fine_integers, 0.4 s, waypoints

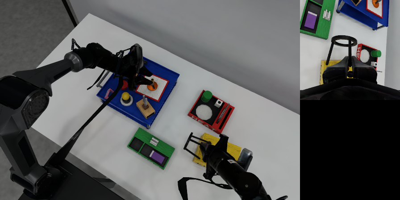R 359 -101 176, 39 47 -79, 85 14 51, 6. L 474 190 202, 39 -70 -60, 85 52 -6, 29. Camera 167 1 835, 34 20 -92, 52 -86 0
35878,-10125,17633,17725,23534,10104,647,47430,18993,20245,10876,20139,-6105,2918

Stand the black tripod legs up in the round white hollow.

38412,-10367,17692,13383,24074,8644,0,48617,21344,16730,11383,20275,-5420,2996
